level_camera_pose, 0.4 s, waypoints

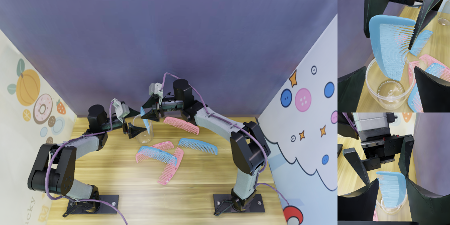R -98 718 471, -99 16 -2, -2 -3 100, 48. L -115 788 466, 93 9 35, 35 -1 -94, 85. Camera 951, 1 84 55, 100 -1 0
R476679368401516498498497600048 L471697367593509535535499406085

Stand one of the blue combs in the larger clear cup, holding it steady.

R475688367402520499499500600034 L471697367593509535535499406073
